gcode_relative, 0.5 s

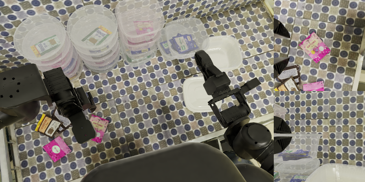R 406 -315 174, 100 9 0, 0 0 -100, 5. L 338 121 143, 0 0 -100, -18 98 0, 39. Camera 138 -1 847, 29 -9 -95, -30 -95 0

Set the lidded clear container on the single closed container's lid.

T1 G91 G1 X46.2 Y-0.8 Z-16.1 A0.0 B0.0 C0.0 S0.0
T2 G91 G1 X0.0 Y0.0 Z0.0 A0.0 B0.0 C0.0 S40.5
